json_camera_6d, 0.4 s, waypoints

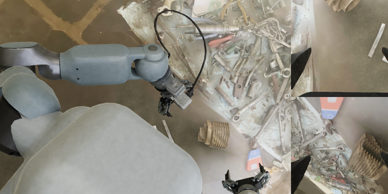R 326 232 1200, 16 -41 90, -91 28 29, 101. L 125 31 1250, 37 42 83, -69 72 -6, 100. Camera 1373, 0 -16 -99
{"right": {"position": [0.326, 0.232, 1.200], "rotation": [0.372, 0.869, 0.326, -0.914, 0.283, 0.291], "gripper": 0.101}, "left": {"position": [0.125, 0.031, 1.250], "rotation": [0.624, 0.547, -0.558, -0.688, 0.723, -0.062], "gripper": 0.100}}

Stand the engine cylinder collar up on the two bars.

{"right": {"position": [0.342, 0.246, 1.198], "rotation": [0.449, 0.846, 0.288, -0.875, 0.352, 0.332], "gripper": 0.101}, "left": {"position": [0.155, 0.052, 1.257], "rotation": [0.692, 0.294, -0.659, -0.485, 0.866, -0.122], "gripper": 0.101}}
